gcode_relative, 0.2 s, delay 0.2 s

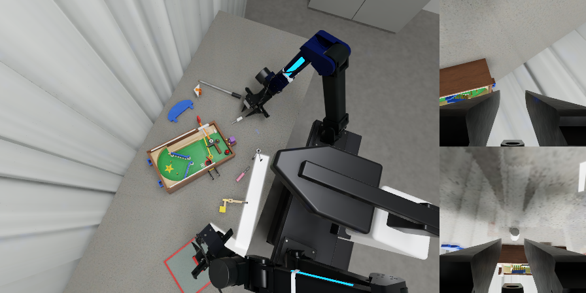R 357 -261 31, 44 61 -66, -82 57 -2, 30. L 326 313 218, 77 0 -64, 36 82 44, 30. Camera 303 190 962, 11 -26 -96, -92 -39 0

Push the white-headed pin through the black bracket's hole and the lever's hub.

T1 G91 G1 X0.0 Y0.0 Z0.0 A0.0 B0.0 C0.0 S30.2
